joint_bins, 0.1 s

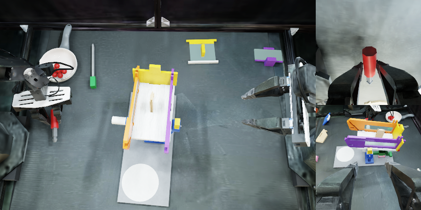R joints -10 -55 49 8 34 -8, 28 -191 306, 7 88 -48, 100 -8 0, 45. L joints 40 -8 56 -16 51 -49, 77 297 37, -26 -5 -96, 17 -99 0, 19. Camera -173 -23 868, 35 2 -94, 2 -100 -1

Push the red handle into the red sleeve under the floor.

128 128 128 128 128 128 196 128 128 127 128 130 128 0
